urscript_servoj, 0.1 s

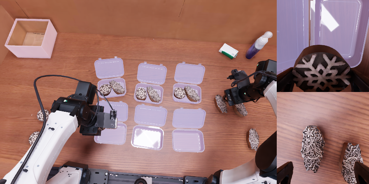R joints -19 104 76 -49 -6 -37, 368 -358 107, 24 2 -97, 32 -95 6, 71. L joints -6 71 47 -60 7 82, 204 209 111, 9 -13 -99, -100 -4 -8, 62. Camera 44 42 803, 41 2 -91, 8 -100 1
servoj([-0.3239, 1.8109, 1.3226, -0.8511, -0.1003, -0.6476]) # right
rq_move(55) # right
servoj([-0.1030, 1.2440, 0.8126, -1.0391, 0.1225, 1.4301]) # left
rq_move(80) # left

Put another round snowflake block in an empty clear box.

servoj([-0.4072, 1.8597, 1.3570, -0.8683, -0.1338, -0.7141]) # right
servoj([-0.3166, 1.2051, 0.8010, -1.0206, 0.0992, 1.2047]) # left
rq_move(194) # left
